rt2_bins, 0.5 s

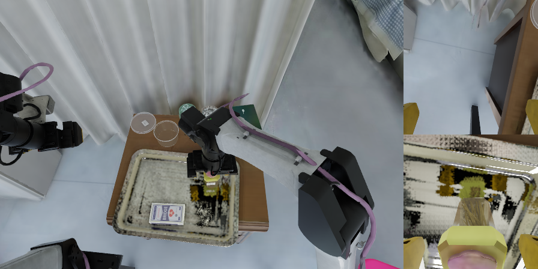R 269 -17 70, 0 1 -100, 16 -99 -1, 81. L 270 387 195, 40 11 -91, 26 -96 -1, 93. Camera 5 -13 697, 53 5 -85, 9 -100 0

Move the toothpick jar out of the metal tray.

0 128 128 127 128 129 129 49 128 128 128 128 128 128 1
